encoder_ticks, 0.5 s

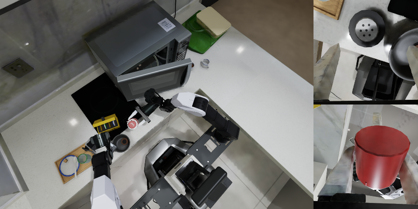R joints 27 141 -72 -47 61 147, 389 40 113, 0 98 -18, -97 -5 -24, 56. L joints -20 119 -78 36 11 -33, 369 246 96, 31 15 -94, 25 -96 -7, 85. Camera 164 69 926, 26 -23 -94, -66 -75 0
2353,3654,1231,1513,2746,3717,56,1822,3397,1158,2458,2169,1672,85

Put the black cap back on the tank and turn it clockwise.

2353,3654,1231,1513,2746,3717,16,1860,3426,1180,2426,2128,1655,86
